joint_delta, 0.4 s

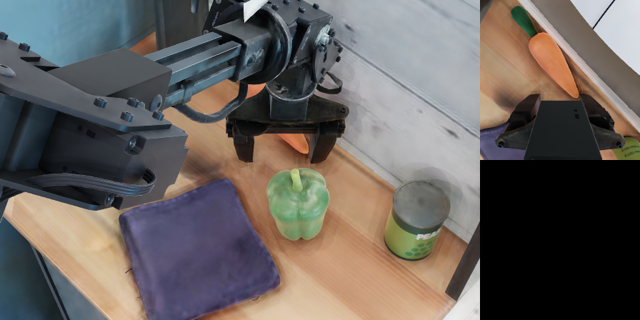R joints 16 45 -15 6 54 -35, 420 134 21, 6 9 -99, 75 -66 -2, 50. Camera 123 -142 549, 40 44 -81, 74 -67 0

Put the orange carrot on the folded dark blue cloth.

R502505504502488499500
